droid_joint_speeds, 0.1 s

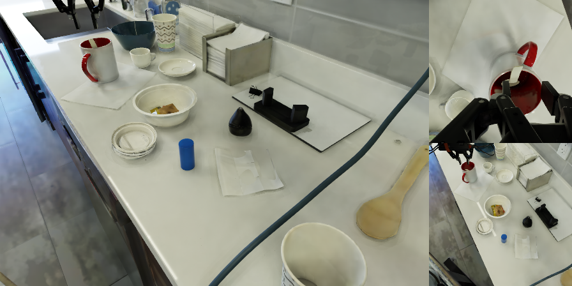R joints 26 18 0 -105 0 124 -14, 571 270 173, 0 0 -100, -64 77 0, 42. Camera 64 -426 406, 67 40 -63, 51 -86 -1

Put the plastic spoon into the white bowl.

[0.00, 0.00, -0.01, -0.05, 0.00, 0.06, -0.01, 0.53]
